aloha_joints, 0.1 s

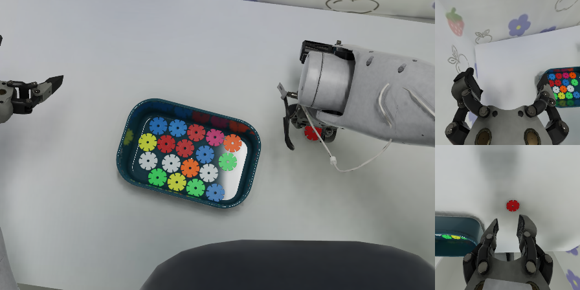R joints 22 -80 -59 -83 83 35 22, 420 -130 60, 1 -2 -100, -14 -99 1, 40. L joints 83 -84 -117 -118 61 -35 -69, 458 347 219, 79 -21 -57, -27 -96 -2, 121. Camera 187 30 1020, 19 1 -98, 5 -100 0
[1.448, -1.470, -2.044, -2.053, 1.072, -0.606, -1.213, 1.00, 0.390, -1.404, -1.025, -1.444, 1.450, 0.614, 0.381, 0.33]

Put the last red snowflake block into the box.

[1.448, -1.470, -2.044, -2.053, 1.072, -0.606, -1.213, 1.00, 0.360, -1.399, -1.048, -1.413, 1.416, 0.570, 0.404, 0.33]
